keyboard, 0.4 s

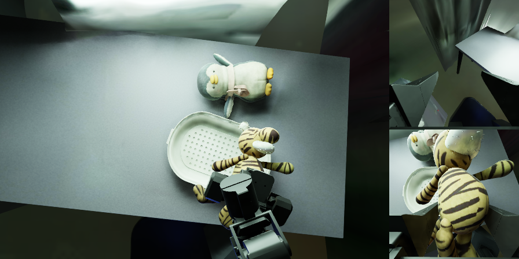R 150 665 -49, 17 89 42, 94 -1 -35, 67. L -413 573 -404, -52 64 57, 74 0 68, 86. Camera 852, 4 99 13, 100 -4 0

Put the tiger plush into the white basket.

R> d27 f7 s31 e5 l2 x41
